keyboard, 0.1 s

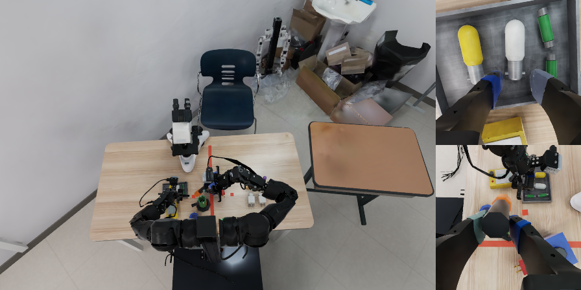R -79 1102 414, -75 67 -5, -5 1 100, 21. L -256 1363 483, 4 91 40, 100 -1 -7, 28. Camera 1380, -2 86 50, 100 2 0

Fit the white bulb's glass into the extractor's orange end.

R> x21 L> d1 f1 x4
